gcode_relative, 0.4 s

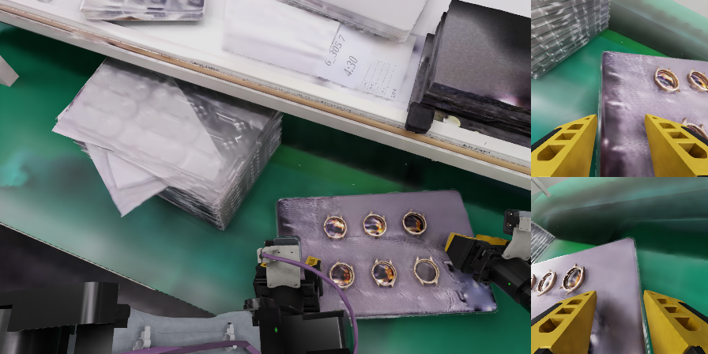R 406 -282 67, 64 48 -60, 37 -88 -30, 56. L 250 4 52, 79 12 -60, 32 -92 24, 55. Camera 103 -1 697, 41 16 -90, 37 -93 0

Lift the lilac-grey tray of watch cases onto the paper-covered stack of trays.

T1 G91 G1 X-40.2 Y-3.8 Z33.0 A0.1 B2.6 C-9.0 S55.1
T2 G91 G1 X11.4 Y12.2 Z44.7 A0.5 B0.3 C-11.3 S54.9
